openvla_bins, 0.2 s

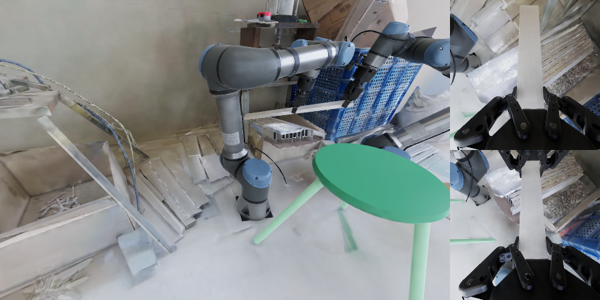R 557 -218 860, -27 76 60, 33 -51 79, 60. L 359 -210 951, -18 79 58, 33 -51 79, 60. Camera 667, 0 -84 -54

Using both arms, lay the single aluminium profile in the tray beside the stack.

136 127 130 128 128 128 58 136 127 131 127 130 128 55
